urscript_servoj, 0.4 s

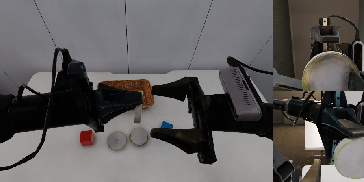R joints 30 56 -45 94 53 -101, 153 -31 457, 13 99 2, 99 -13 1, 83. L joints -29 60 -51 -94 55 8, 159 14 481, 10 -100 1, 0 1 100, 2. Camera 5 16 688, 64 -3 -77, -5 -100 0
servoj([0.5275, 0.9826, -0.7868, 1.6411, 0.9266, -1.7687]) # right
rq_move(42) # right
servoj([-0.5104, 1.0429, -0.8959, -1.6422, 0.9651, 0.1338]) # left
rq_move(250) # left

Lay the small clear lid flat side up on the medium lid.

servoj([0.6158, 1.0416, -0.8026, 1.6929, 0.8350, -1.8238]) # right
rq_move(45) # right
rq_move(255) # left
